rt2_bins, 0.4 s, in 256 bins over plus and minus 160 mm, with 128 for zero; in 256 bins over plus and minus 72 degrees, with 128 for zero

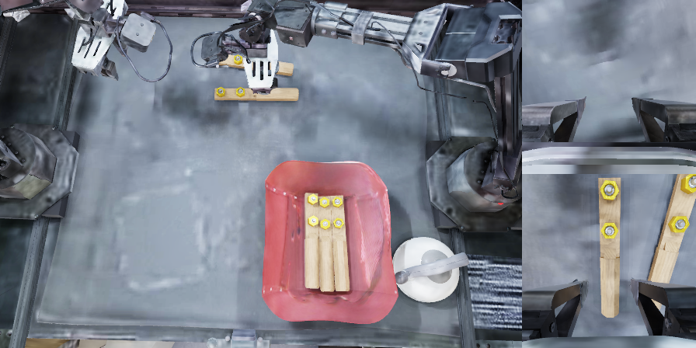R 203 -21 73, -1 -1 -100, 100 2 -1, 44. L 196 266 133, -2 -10 -99, -98 22 0, 48. Camera -246 -27 831, 30 1 -95, 3 -100 0

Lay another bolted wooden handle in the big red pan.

0 128 129 100 128 128 128 74 128 128 128 128 128 128 58
